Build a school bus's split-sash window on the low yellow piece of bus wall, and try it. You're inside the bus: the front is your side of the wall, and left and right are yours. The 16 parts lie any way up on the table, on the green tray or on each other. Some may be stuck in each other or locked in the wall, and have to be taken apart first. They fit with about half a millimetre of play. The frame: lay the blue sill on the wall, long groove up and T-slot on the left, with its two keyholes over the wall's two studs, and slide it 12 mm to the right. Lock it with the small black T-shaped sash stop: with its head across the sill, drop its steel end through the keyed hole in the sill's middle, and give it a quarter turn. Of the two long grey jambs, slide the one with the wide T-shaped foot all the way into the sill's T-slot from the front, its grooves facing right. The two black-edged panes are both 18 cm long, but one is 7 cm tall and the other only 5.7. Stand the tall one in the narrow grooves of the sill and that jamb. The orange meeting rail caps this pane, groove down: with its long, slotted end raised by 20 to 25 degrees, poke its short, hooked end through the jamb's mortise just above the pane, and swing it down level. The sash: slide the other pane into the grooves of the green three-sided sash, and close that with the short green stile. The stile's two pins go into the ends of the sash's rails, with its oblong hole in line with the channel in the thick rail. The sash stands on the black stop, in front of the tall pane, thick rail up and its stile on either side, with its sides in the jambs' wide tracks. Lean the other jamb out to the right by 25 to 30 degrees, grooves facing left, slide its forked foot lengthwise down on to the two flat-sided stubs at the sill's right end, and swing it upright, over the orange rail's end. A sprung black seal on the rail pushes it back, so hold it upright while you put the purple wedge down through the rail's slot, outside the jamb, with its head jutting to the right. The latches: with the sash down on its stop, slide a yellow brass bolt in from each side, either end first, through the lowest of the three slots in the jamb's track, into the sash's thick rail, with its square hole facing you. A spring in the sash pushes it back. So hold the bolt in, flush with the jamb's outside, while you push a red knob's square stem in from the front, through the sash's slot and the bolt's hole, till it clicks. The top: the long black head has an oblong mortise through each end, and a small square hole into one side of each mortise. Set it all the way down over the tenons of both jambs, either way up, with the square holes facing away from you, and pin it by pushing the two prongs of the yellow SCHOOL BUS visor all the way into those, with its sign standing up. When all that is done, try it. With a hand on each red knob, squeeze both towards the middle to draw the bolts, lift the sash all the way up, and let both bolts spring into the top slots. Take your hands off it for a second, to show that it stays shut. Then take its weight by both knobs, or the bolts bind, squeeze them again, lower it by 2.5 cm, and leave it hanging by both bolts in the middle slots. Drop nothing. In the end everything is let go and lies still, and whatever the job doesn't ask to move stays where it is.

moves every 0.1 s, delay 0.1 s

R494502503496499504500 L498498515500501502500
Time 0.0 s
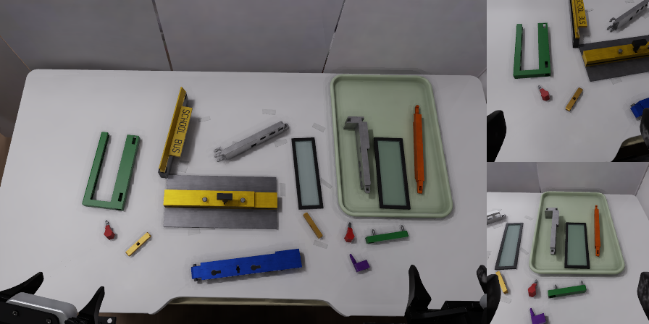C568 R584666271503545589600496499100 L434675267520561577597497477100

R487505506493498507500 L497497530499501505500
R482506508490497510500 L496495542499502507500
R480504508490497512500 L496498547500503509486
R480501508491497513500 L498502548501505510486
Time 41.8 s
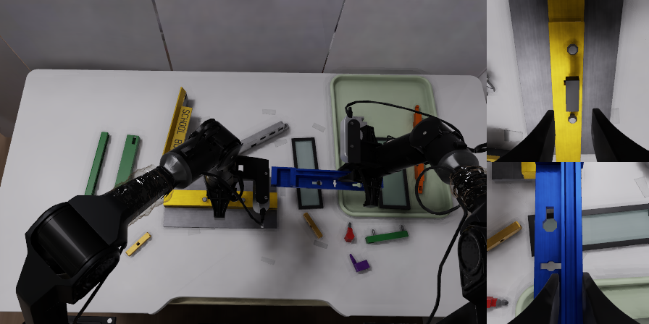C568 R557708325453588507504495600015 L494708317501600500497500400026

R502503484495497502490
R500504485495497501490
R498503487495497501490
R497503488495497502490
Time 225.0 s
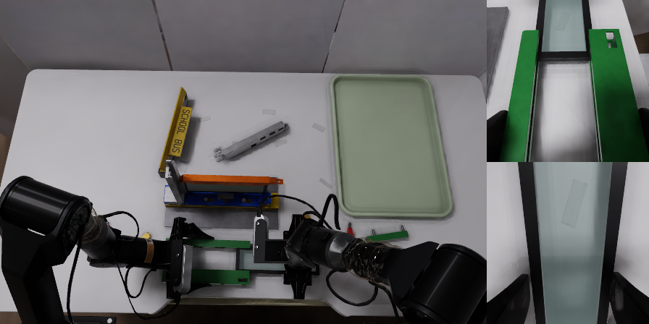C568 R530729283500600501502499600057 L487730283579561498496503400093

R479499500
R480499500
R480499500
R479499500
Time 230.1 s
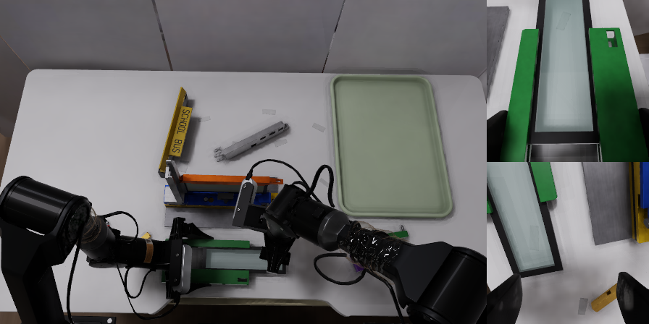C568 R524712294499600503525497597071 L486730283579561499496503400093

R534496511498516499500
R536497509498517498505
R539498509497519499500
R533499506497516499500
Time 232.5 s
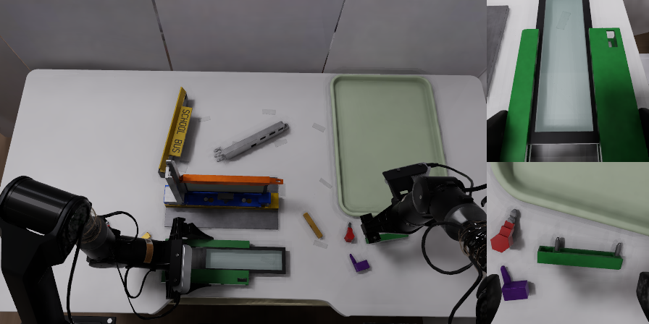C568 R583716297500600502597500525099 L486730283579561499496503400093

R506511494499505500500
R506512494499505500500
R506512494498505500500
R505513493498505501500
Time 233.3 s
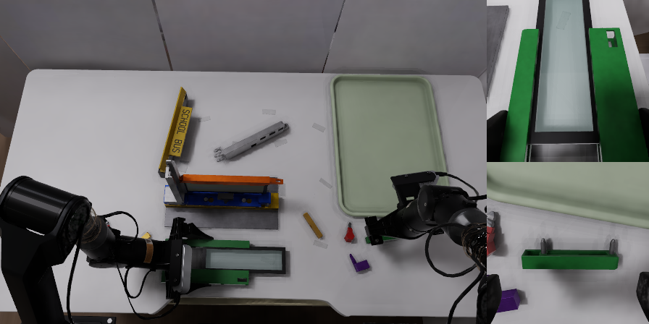C568 R585720296500600503598500518099 L486730283579561499496503400093

R501505495
R501504495
R501504495
R501504495
R501504495
R501504495
R500504496
R500503496
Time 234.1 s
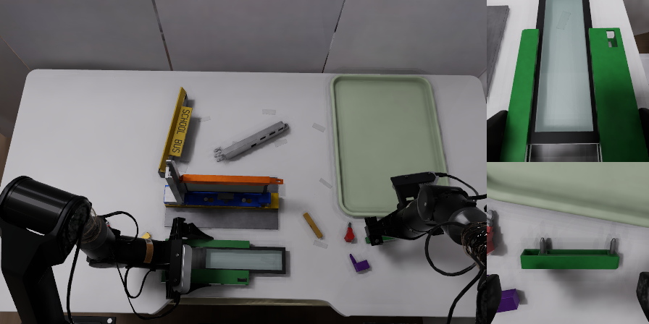C568 R585721295500600502598500518099 L486730283579561499496503400093

R500502497
R500501497
R500501498
R500501498
R500501498
R500501498
R500501498
R500501498
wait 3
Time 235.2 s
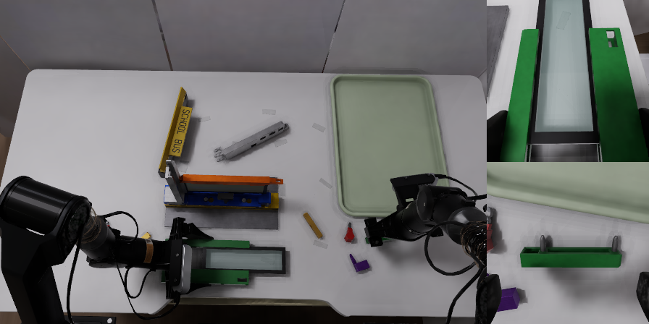C568 R585721295500600501598500518099 L486730283579561499496503400093

hold
R501506498
R502512497500501500500
R502517497
R502517499
R501512501
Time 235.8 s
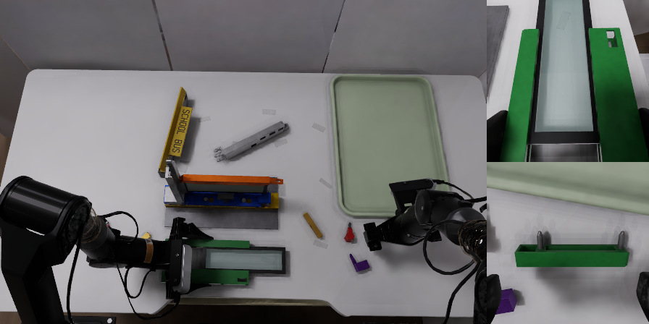C568 R586726292499600499599501517099 L486730283579561499496503400093

R501510502
R501509503
R501509503
R500509503
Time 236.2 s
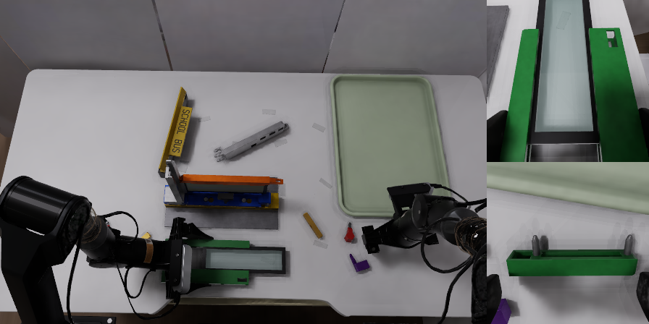C568 R586729292499600500599501516099 L486730283579561499496503400093

R500506503
R500506503
R500506503
R500505503
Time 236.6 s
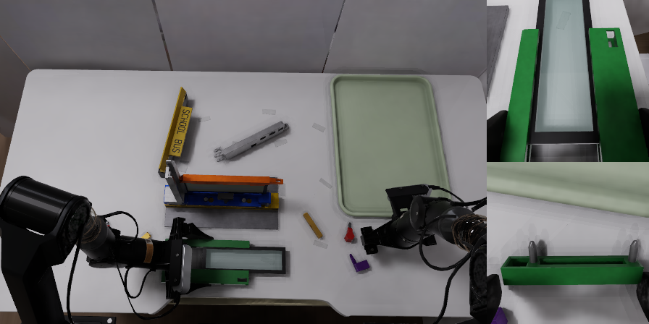C568 R586732292499600500599501516099 L486730283579561499496503400093

R500503503
R500501503
R500500502
R500500502
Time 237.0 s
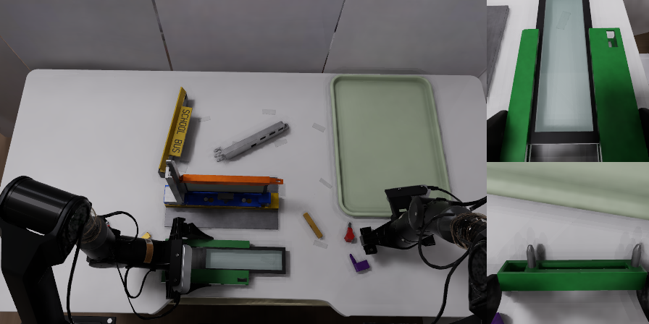C568 R586732292500600500599500516099 L486730283579561499496503400093

R500500502
R500500502
hold
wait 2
R500500501500500500460
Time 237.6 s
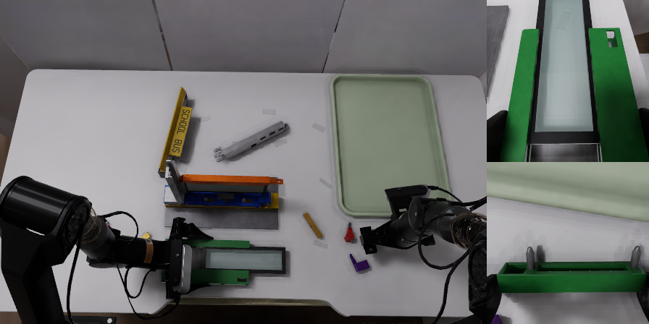C568 R586732293500600501599500516099 L486730283579561499496503400093

R500500501500500500460
R500500500500500500460
R500500500500500500460
R500500500500500500460
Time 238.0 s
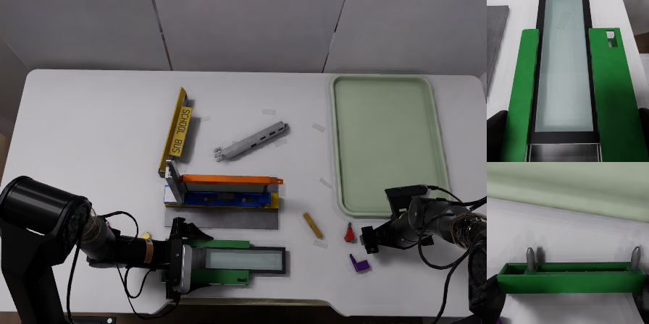C568 R586732293500600501599500516092 L486730283579561499496503400093

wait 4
R500490501
R500479501
R493463503500493499490
R486451505501488499490
R479456505501481499490
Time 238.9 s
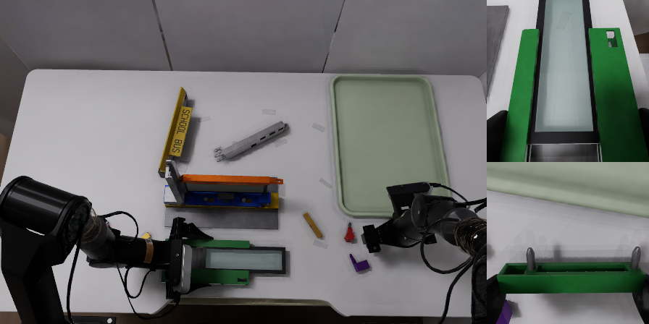C568 R584724293500600501598500520092 L486730283579561499496503400093

R475466503500478499490
R473476501500475499490
R472481500500475499490
R472485499501475500490
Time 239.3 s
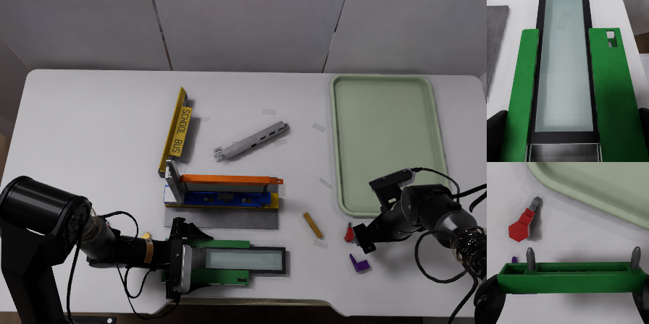C568 R576717294500600500590500544092 L486730283579561499496503400093

R472488498501475500490
R472491497502475500490
R471492497502475500490
R472494496502475500490
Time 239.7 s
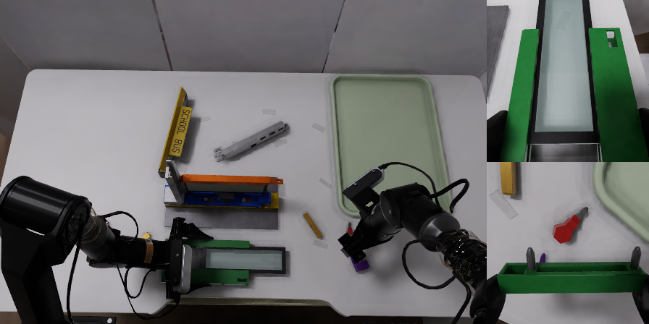C568 R567715293500600500575500566092 L486730283579561499496503400093

R472496495502475500490
R472498494502475500490
R471501493501475500490
R472505492501475499490
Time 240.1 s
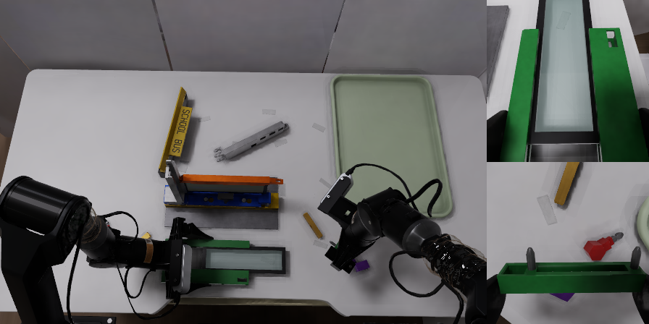C568 R558716290500600500554500584092 L486730283579561499496503400093

R471508491501475500490
R471511489502475500490
R471513487501475500490
R474516486501477500490
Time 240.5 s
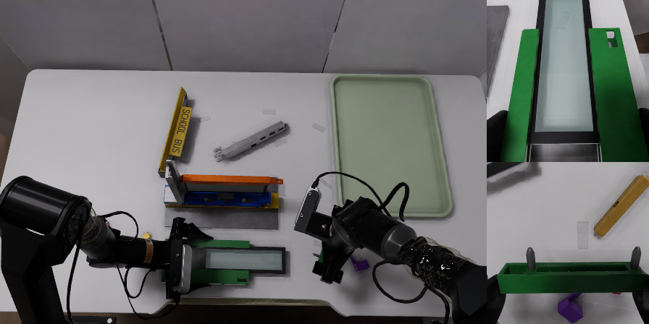C568 R548719287500600501530499596092 L486730283579561499496503400093

R478516487501480500490
R482515489501484500490
R486511492500488500490
R489510495500491500490
